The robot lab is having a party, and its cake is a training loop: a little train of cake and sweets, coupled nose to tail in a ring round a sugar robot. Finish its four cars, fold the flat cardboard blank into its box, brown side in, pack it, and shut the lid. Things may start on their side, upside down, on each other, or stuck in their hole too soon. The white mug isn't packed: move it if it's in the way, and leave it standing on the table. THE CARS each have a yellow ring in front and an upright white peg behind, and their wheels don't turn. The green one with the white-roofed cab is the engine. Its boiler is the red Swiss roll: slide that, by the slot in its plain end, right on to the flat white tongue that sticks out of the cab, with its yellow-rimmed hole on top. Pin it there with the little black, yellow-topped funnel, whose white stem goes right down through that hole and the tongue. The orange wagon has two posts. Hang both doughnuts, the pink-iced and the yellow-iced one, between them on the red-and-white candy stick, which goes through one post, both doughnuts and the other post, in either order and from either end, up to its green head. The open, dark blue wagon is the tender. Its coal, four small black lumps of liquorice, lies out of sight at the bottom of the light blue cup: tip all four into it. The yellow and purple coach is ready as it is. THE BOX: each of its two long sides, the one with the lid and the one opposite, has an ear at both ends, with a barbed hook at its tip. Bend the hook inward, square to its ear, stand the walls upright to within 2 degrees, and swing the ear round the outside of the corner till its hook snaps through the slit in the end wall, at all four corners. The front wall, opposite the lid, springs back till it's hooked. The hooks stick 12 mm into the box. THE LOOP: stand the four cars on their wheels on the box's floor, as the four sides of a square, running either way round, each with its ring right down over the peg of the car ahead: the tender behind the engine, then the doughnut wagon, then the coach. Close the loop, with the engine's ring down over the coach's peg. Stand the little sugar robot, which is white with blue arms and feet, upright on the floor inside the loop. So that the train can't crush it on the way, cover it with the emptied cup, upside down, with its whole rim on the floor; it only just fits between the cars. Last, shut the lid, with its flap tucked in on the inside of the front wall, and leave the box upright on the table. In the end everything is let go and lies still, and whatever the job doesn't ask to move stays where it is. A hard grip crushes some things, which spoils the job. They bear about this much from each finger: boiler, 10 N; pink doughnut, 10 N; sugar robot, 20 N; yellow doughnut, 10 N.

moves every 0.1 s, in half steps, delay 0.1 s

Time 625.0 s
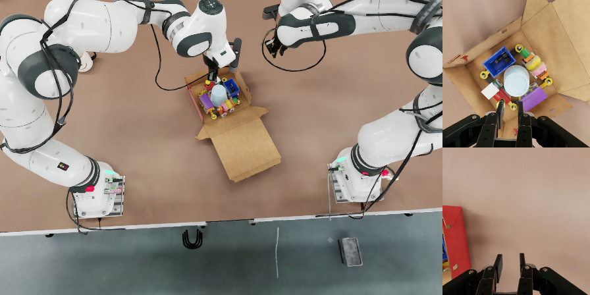C572 R554746426498600500594502533029e618620343 L489746399500600498483498401024e397629341

R416534519 L452490477506474501500
R413534519 L449488476506474501500
R412534517498498494500 L449488474504470499500
R402534518498498494500 L447488470504468499500
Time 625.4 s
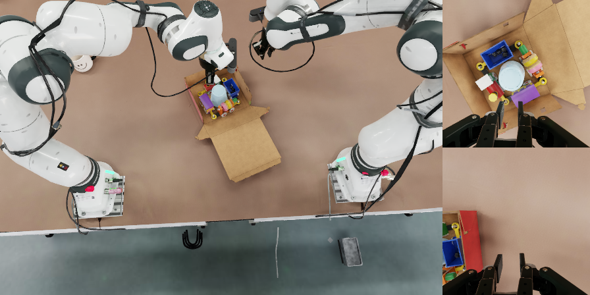C572 R541748426497600500593503536029e614623350 L486745395500600498498498400024e395626337

R421530516498498494500 L452490477504474499500
R420536514499500493500 L450488475506472501500
R423540514499500493500 L449488474506470501500
R421540516499502493500 L450488471504470499500
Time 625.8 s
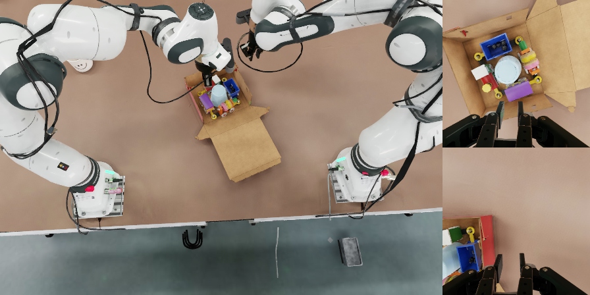C572 R530750426496600500592503538029e611626355 L483743391500600497510498401024e393624333

R437538516499502493500 L454490477506476498500
R446538519499502493500 L456492479506478498500
R455538520501504492500 L458492482507480499500
R460536521501504492500 L459494483506480501500
